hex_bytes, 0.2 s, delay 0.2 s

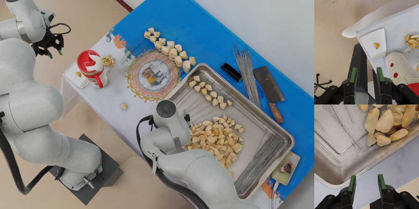R 25 1284 234, -2 100 -2, 19 -1 -98, 45. L -460 1166 554, 7 98 -16, 92 0 39, 41. Camera 1363, 0 97 26, 100 0 0

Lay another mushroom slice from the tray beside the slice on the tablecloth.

92C8DA7F880D7FD9107E28008008008008008008CE
